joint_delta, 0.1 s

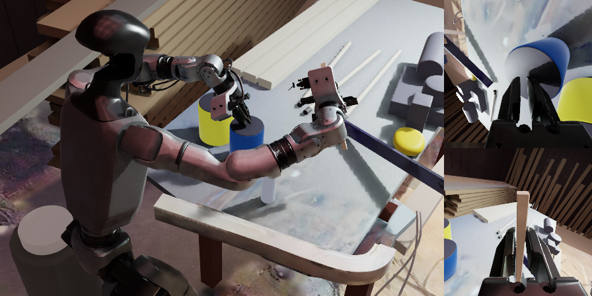R joints -62 -72 9 43 50 0 66, 401 -264 305, 76 65 -3, 62 -71 32, 11. L joints -94 27 -63 12 12 9 -68, 337 -77 128, 28 -45 -85, -44 72 -53, 9. Camera -428 -830 957, 51 56 -65, 74 -67 0

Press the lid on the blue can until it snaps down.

R475492526452481547474489 L497498503509492501488502
